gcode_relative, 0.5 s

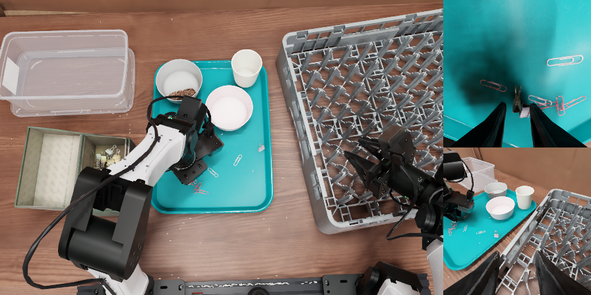R 272 -206 204, 69 60 -40, 65 -76 -2, 39. L 287 147 28, -3 0 -100, -79 -62 2, 27. Camera 61 61 906, 30 0 -95, -3 -100 -1

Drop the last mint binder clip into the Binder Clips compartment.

T1 G91 G1 X0.0 Y0.0 Z0.0 A0.0 B0.0 C0.0 S39.8
T2 G91 G1 X-0.2 Y0.1 Z-0.6 A0.0 B0.0 C-0.1 S21.6
